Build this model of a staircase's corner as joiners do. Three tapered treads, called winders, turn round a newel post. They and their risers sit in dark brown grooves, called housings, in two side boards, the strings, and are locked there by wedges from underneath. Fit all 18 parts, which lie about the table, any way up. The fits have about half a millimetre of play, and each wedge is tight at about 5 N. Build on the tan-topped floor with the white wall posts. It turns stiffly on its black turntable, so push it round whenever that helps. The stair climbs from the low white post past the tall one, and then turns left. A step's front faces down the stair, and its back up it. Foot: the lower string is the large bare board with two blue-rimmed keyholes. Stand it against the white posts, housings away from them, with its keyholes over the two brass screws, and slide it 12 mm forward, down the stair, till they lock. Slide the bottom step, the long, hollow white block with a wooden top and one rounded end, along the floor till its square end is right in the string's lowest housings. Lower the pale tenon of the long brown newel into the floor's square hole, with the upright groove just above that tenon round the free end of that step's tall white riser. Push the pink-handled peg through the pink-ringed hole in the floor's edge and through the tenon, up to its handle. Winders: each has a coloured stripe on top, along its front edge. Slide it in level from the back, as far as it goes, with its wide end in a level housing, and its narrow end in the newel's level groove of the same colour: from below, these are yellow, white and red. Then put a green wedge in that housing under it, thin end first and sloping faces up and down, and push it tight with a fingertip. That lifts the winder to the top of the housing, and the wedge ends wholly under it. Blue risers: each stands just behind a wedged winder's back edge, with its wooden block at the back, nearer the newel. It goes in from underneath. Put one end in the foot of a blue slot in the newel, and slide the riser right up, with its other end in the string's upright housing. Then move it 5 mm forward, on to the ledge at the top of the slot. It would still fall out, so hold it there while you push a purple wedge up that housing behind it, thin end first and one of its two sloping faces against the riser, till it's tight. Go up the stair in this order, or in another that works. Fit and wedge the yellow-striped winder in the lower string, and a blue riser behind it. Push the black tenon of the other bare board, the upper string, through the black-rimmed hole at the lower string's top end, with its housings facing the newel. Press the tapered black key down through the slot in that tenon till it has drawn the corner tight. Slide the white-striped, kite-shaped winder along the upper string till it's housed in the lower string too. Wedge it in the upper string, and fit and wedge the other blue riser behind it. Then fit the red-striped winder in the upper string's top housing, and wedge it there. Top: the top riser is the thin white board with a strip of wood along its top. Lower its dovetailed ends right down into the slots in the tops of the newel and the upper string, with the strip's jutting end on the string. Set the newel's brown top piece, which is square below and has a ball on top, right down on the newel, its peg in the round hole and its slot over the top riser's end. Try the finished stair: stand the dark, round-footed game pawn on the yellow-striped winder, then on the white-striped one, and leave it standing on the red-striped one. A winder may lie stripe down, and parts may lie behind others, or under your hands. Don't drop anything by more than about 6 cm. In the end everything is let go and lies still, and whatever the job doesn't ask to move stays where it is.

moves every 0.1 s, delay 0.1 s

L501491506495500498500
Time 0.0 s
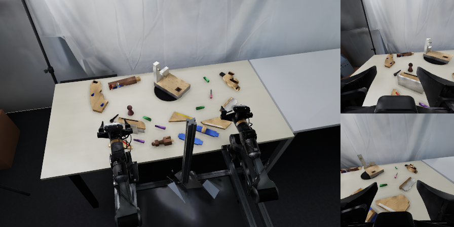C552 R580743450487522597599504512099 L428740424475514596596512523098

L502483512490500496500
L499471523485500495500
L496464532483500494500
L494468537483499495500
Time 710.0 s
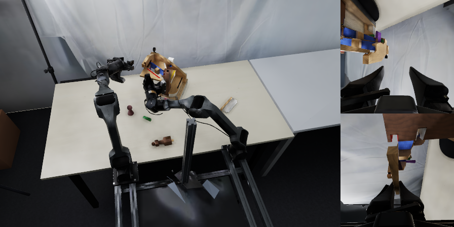C552 R466735502480498598499600502010 L439724521542532585410503543061

R502504507
R502503507
R502503507
R502504507
R502504507
R502503507
R502503507
R502504507
R502504507
R502505509497500499491
R502507512497499499491
R503508515497499499491
R504507518497500499491
R505507519497500499491
R506506519
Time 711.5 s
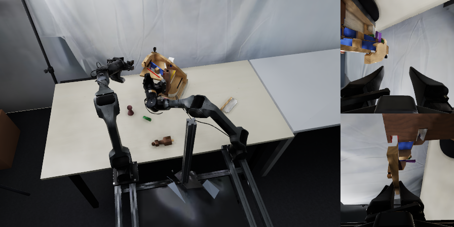C552 R466735503479499598499600501010 L439724521542532585410503543061

R507504519499500499491
R507503518
R507502517
R507502515
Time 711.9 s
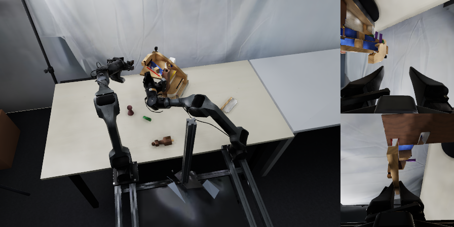C552 R466734505478500598499600500010 L439724521542532585410503543061

R507502513
R507502512
R507502512
R507503512
R507503512
R507502512
R507503512
R507503512
R507502512
R507503512
R507503512
R507503512
R507502512
R507503512
R507503512
R507502512
R507503512
R505502510500502500491
R504501507500503500491
R502500505501503500491
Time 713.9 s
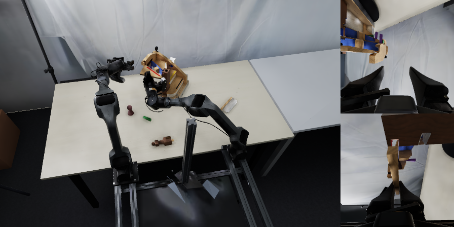C552 R466734505478500598499600500010 L439724521542532585410503543061

R501499503501504500491
R500498500501504500491
R501498501
R499500500500504500491
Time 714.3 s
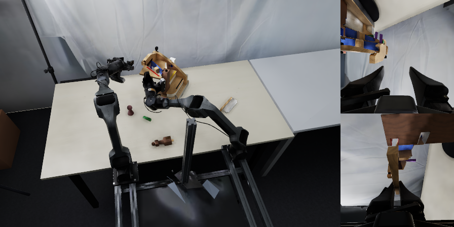C552 R465735505481499598500600501010 L439724521542532585410503543061

R497501499500506500491
R497502498500506500491
R498503499499506500491
R498504500499506500491
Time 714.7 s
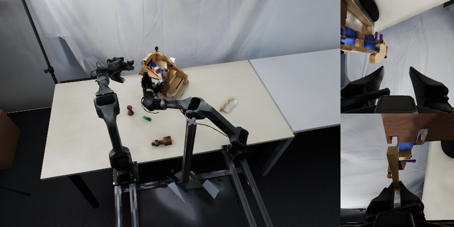C552 R464735505487498599499600502010 L439724521542532585410503543061

R499504503499504499491
R501504506
R502504507
R502504508498500500491
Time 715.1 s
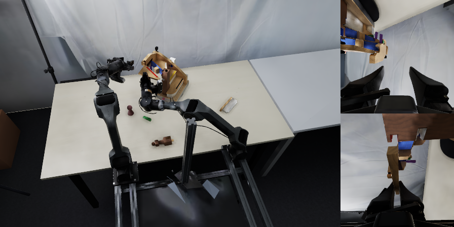C552 R463735505490497599500600503010 L439724521542532585410503543061

R502504507
R501505507
R502505507
R502504507
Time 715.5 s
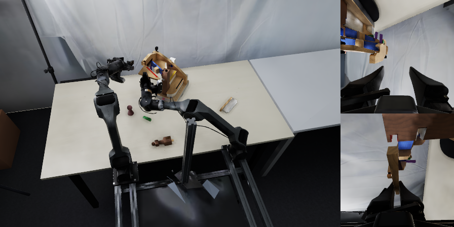C552 R463735505490498600499600502010 L439724521542532585410503543061

R502504507
R502505507
R502505507
R502504507
R502505507
R502505507
R504504504
R505503502498501499491
R506503499498502499491
R506502497
R506504496498502500491
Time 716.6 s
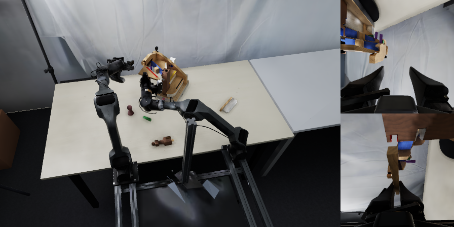C552 R464735505490499600500600501010 L439724521542532585410503543061

R505505495498502500491
R501503495
R497502494499500501491
R494501494500499501491
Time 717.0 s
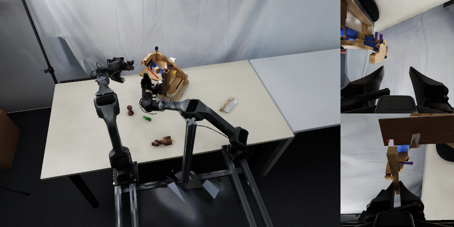C552 R465737505492500600501600500010 L439724521542532585410503543061

R493500494500498501491
R495500495
R496500496
R496500496
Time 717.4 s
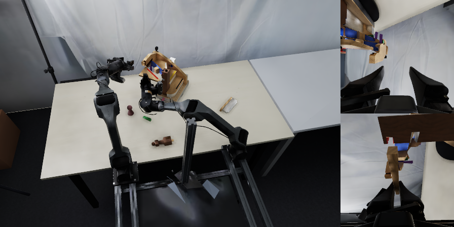C552 R464737504491500600500600500010 L439724521542532585410503543060

R496500496
R496500496
R496500496
R496500496
R497500497
R498500498
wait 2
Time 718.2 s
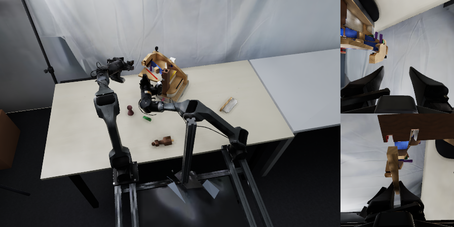C552 R463737503490500600500600500010 L439724521542532585410503543060

hold
R500499503
R501498506
R501498505
R503498508
R504499510
R504499511
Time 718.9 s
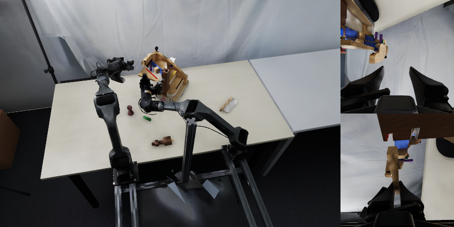C552 R463737505490500599499600500010 L439724521542532585410503543060

R504499510
R504499509
R504498510
R504498510
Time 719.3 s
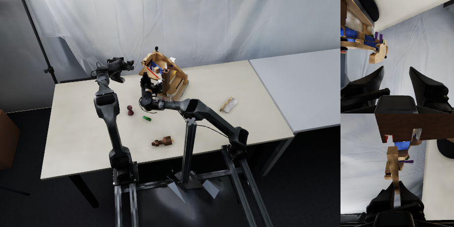C552 R464737507490501599498600499010 L439724521542532585410503543060

R504498510
R505497511
R504497509
R504497509
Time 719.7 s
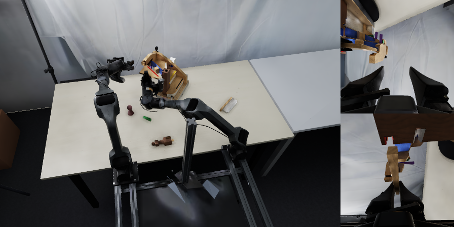C552 R465736509490501600498600499010 L439724521542532585410503543060

R504496509
R503495509
R503495509
R503496507
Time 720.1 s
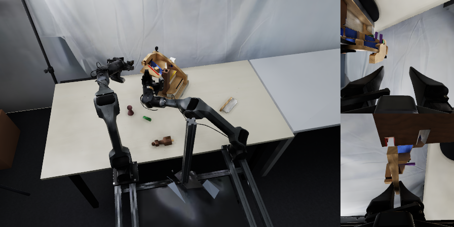C552 R465735511490501600498600499010 L439724521542532585410503543060

R502498505
R502499504
R502499503
R502499503
R502499503
R502499503
R502499503
R502499503
R502499503
R501499502
R501499502
hold
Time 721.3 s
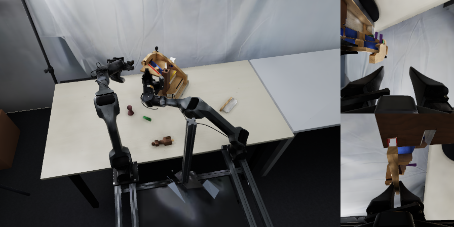C552 R466735512490500600499600499010 L439724521542532585410503543060

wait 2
R501498502
R501497502
R502497504
R503497505501500499491
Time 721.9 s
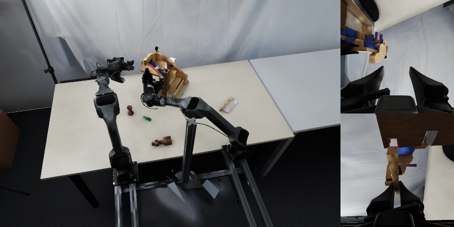C552 R466735513490500600500600500010 L439724521542532585410503543060

R504497507
R505497508
R506498509
R506498509
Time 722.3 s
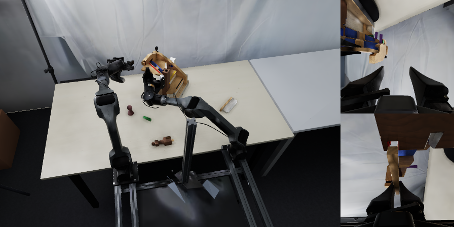C552 R467735515490500600501600500010 L439724521542532585410503543060

R505498506
R505498506
R505498506
R504498505500501501491
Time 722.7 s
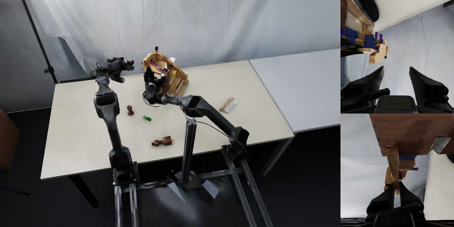C552 R468735517490500599501600500010 L439724521542532585410503543060

R504499505
R502499503
R501499501
hold
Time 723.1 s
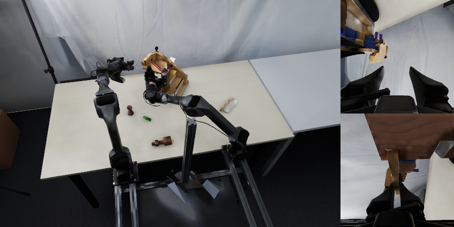C552 R469735518490500600501600500010 L439724521542532585410503543060

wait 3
R502498502
R503496505
R504496507
R505497509
R506497509
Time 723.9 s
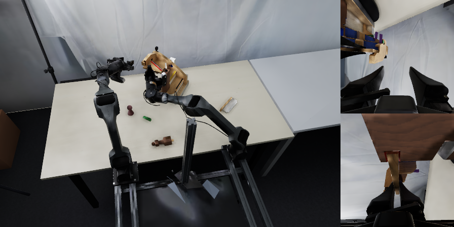C552 R469735519490500600501600500010 L439724521542532585410503543060

R507497509
R507497508
R505497507501501501491
R506497507
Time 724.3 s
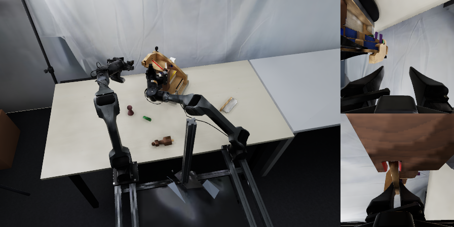C552 R471735522491500600501600500010 L439724521542532585410503543060

R507497508
R507497508
R509498509500502500491
R509498508
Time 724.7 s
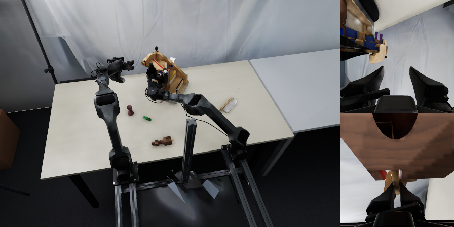C552 R472735524491500600500600500010 L439724521542532585410503543060

R511498510501503500491
R511498509500503501491
R511498509500503501491
R508499507
R506499505500501500491
R504499504
R502499502
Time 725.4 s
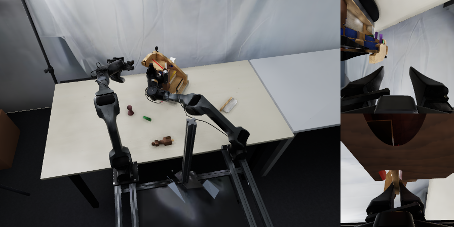C552 R471735524491500600500600500010 L439724521542532585410503543060

R503499502
R503499503
R503499502
R504499502
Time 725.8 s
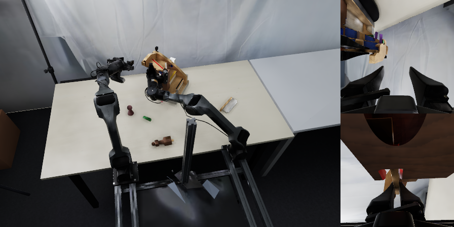C552 R471735524491500600501600500010 L439724521542532585410503543060

R504499502
R504499502
R504499502
R504499502
R504499502
R504499502
R503499502
R503499502
R503499502
R503499502
R503499502
R503499502
R503499502
R503499502
R503499502
R503499502
R503499502
R502499502
R502499501
R502499501
R502500501
R500498500501499500491
R498497498501498500491
R497497497
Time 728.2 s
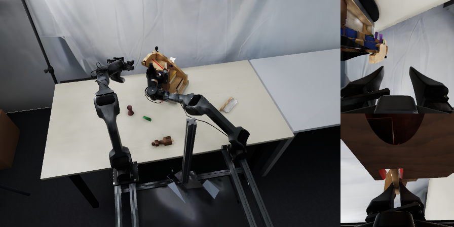C552 R471735524491500600500600500010 L439724521542532585410503543060

R499497499
R501497501
R501497501
R502498502
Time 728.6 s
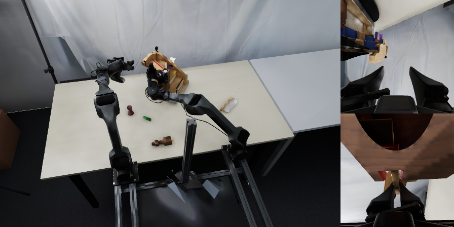C552 R471735524490501599500600499010 L439724521542532585410503543060

R503498503
R500499501
R498499499500499500491
R498499499
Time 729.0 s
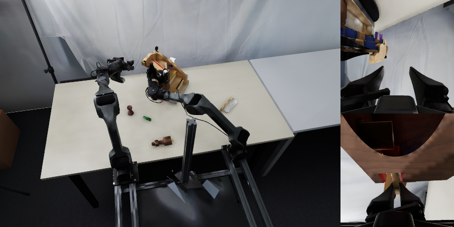C552 R472735524489501599500600499010 L439724521542532585410503543060

hold
hold
R498499499
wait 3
R497501498
R495502496
R494503496500498500491
R493504495
R493504495499498500528
R494504495499498500528
R493504495500498500520
R492504494
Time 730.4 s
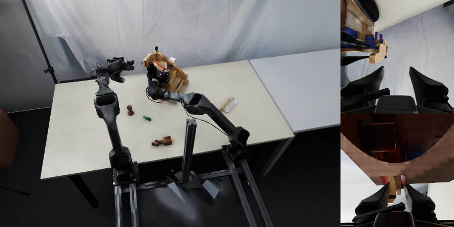C552 R472735524490501599500600499035 L439724521542532585410503543060

R492506494
R492506494
R492506494
R492506494
R492506494
R493506488
R493506482
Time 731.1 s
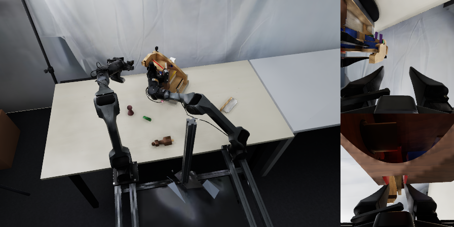C552 R472735524489500599500600500037 L439724521542532585410503543060

R495505478
R499501479
R501498482
R502498485
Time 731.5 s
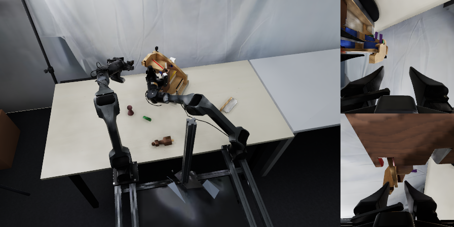C552 R470736517487501599500600499037 L439724521542532585410503543060

R501499490
R501499491
R501499490
R502499488
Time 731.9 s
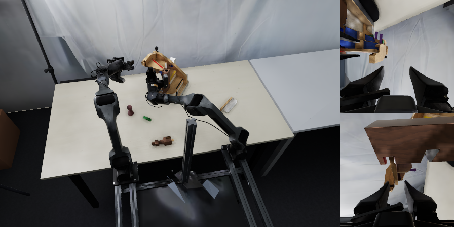C552 R471736515488501599500600499037 L439724521542532585410503543060

R501499487
R501499490
R500499494
R500499496
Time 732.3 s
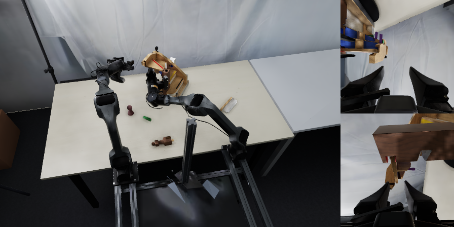C552 R471736513487501599500600499037 L439724521542532585410503543060

R500499497
R500499497
R501499497
R500499497
R500499497
R500499497
R501499497
R500499497
R500499497
R500499497
R500499498
R500499498
R500499498
R500500498
R500499498
R500500498
R500500498
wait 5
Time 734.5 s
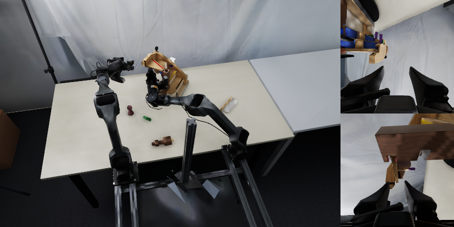C552 R471736512488501599500600499037 L439724521542532585410503543060

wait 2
R495496495501495497500
R490493491503491494500
R484492485504486491500
R480493480504482489500
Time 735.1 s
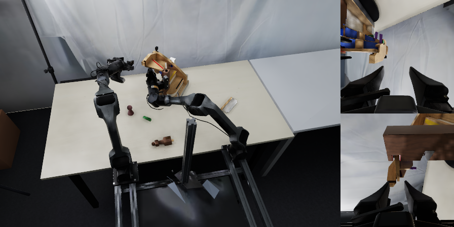C552 R470734510481498598506600503037 L439724521542532585410503543060

R479497476503481487500
R480500474503480486500
R483504472502480485500
R485507471501481485500
